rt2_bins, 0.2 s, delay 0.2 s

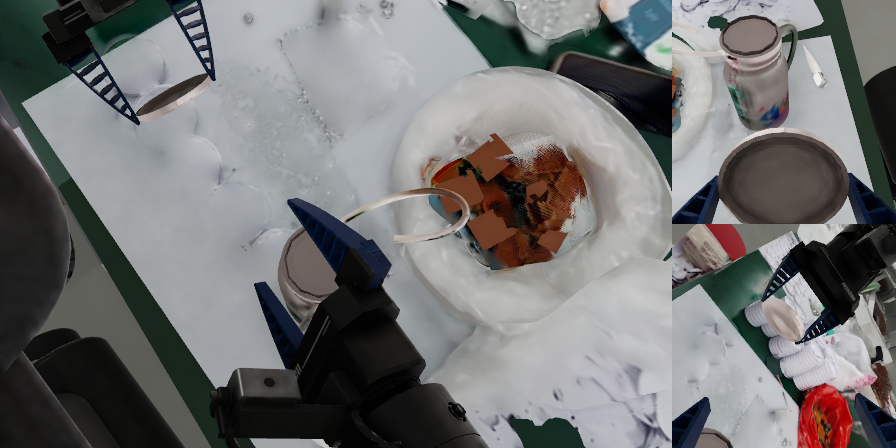R 245 -29 268, 11 95 -28, 55 18 81, 86. L 265 163 217, -6 -80 -60, -99 13 -6, 70. Camera 153 -204 950, 19 24 -95, 78 -63 0

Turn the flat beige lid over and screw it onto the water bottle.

0 132 138 131 138 118 134 38 128 117 141 101 133 131 181
